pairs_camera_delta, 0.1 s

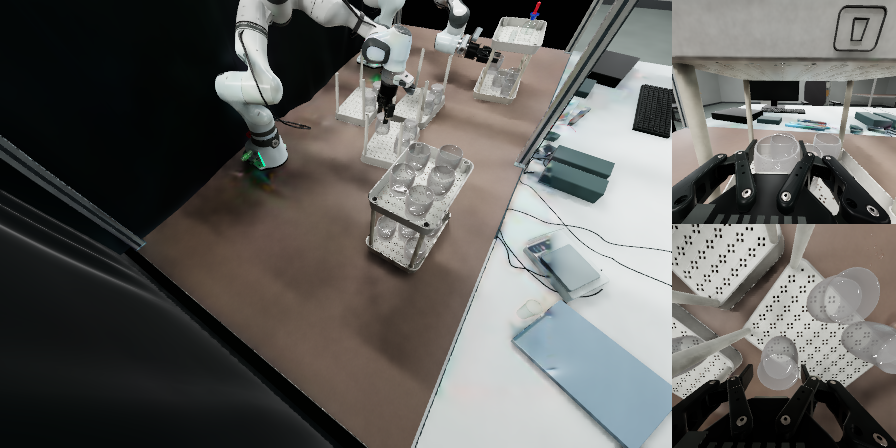R 215 -495 1244, -6 59 80, 24 79 -56, 77. L 872 -893 1437, 87 42 -25, -49 73 -47, 69. Camera 861, -7 -57 -82

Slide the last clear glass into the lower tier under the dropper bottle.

R: position x=+3 y=-1 z=-1 rotation rx=+0.0 ry=+0.1 rz=-0.1 grip=-41 | L: position x=+2 y=+16 z=+18 rotation rx=-0.1 ry=+0.0 rz=+0.2 grip=-40
